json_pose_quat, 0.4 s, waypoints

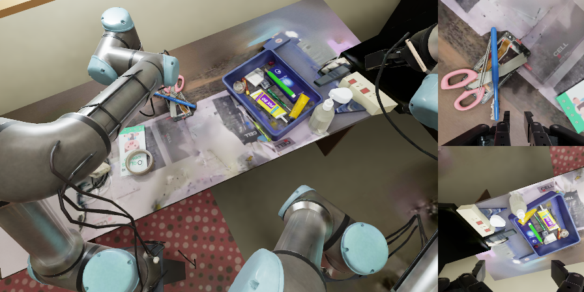R 375 -373 433, 48 -2 -88, 1 100 -2, 87. L 599 248 108, 0 0 -100, -87 49 0, 23. Camera -12 35 957, 39 -2 -92, -10 -100 -2
{"right": {"position": [0.375, -0.373, 0.433], "rotation": [0.249, 0.001, 0.969, -0.010], "gripper": 0.087}, "left": {"position": [0.599, 0.248, 0.108], "rotation": [0.002, 0.506, -0.862, -0.001], "gripper": 0.023}}

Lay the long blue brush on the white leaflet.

{"left": {"position": [0.624, 0.208, 0.085], "rotation": [0.002, 0.524, -0.852, -0.001]}}
